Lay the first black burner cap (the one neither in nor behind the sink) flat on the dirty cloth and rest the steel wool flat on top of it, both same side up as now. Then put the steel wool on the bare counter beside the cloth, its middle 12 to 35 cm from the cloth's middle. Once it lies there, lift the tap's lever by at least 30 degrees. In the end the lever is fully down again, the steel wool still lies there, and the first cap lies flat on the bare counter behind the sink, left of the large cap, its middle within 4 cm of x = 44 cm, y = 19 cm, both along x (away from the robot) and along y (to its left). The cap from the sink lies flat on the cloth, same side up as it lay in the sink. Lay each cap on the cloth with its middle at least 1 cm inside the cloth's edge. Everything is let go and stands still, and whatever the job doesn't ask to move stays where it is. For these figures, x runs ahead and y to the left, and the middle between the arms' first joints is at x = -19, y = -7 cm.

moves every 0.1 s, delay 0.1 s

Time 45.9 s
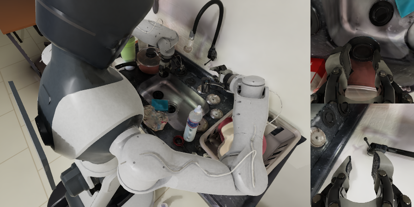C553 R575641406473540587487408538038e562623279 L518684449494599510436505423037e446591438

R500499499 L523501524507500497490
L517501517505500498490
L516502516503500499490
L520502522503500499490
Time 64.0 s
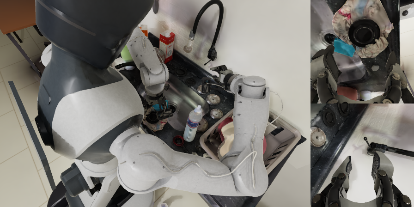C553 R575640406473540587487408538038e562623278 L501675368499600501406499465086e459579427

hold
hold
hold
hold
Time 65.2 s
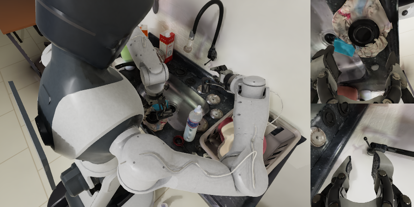C553 R575640406473540587487408538038e562623278 L501674367499600501406499466086e458579427

done
